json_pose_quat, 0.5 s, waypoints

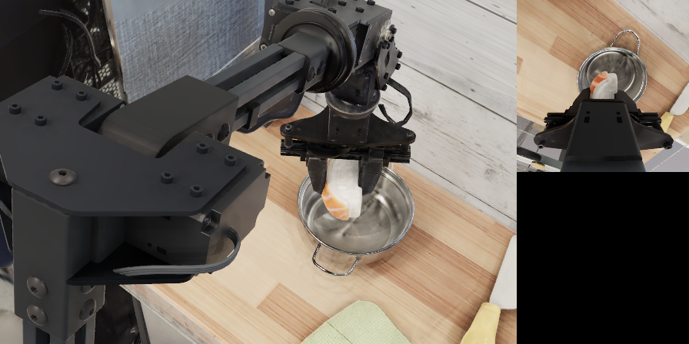R 348 65 76, 1 -2 -100, 57 -82 2, 28. Camera 2 -139 591, 47 40 -79, 65 -76 0
{"arm": {"position": [0.348, 0.065, 0.076], "rotation": [0.009, 0.953, 0.302, 0.004], "gripper": 0.028}}

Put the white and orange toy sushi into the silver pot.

{"arm": {"position": [0.357, 0.054, 0.072], "rotation": [0.003, 0.954, 0.300, 0.006], "gripper": 0.000}}
